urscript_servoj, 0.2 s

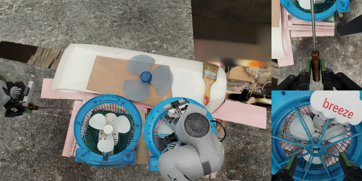R joints 12 -21 10 -164 -2 152 -3, 370 -149 205, 18 -2 -98, 48 -87 10, 86. L joints 17 -15 12 -140 -14 117 128, 383 431 284, 0 -30 -95, -100 0 0, 19. Camera 78 -7 1261, 39 5 -92, 12 -99 0
servoj([0.2076, -0.3612, 0.1760, -2.8571, -0.0421, 2.6609, -0.0541]) # right
rq_move(0) # right
servoj([0.2957, -0.2535, 0.2113, -2.4460, -0.2492, 2.0369, 2.2335]) # left
rq_move(199) # left

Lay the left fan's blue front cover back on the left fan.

servoj([0.1912, -0.2970, 0.1960, -2.8416, -0.0605, 2.6990, -0.0166]) # right
rq_move(254) # left
